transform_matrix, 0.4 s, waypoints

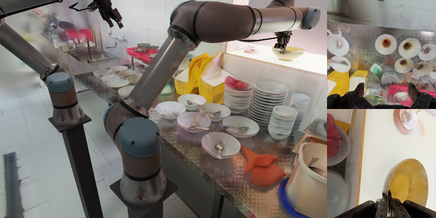R 909 -353 370, 53 -2 -85, 85 -5 53, 3. L 379 365 470, 48 0 -88, -3 100 -1, 88. Camera -281 -689 598, 61 63 -47, 72 -70 0
right matrix: 0.053 0.846 0.531 0.909 0.999 -0.048 -0.024 -0.353 0.005 0.531 -0.847 0.370; gripper: 0.003
left matrix: -0.878 -0.025 0.479 0.379 -0.028 1.000 0.002 0.365 -0.478 -0.012 -0.878 0.470; gripper: 0.088

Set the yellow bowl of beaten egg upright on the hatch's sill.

right matrix: 0.056 0.843 0.536 0.907 0.998 -0.049 -0.028 -0.352 0.003 0.536 -0.844 0.364; gripper: 0.034
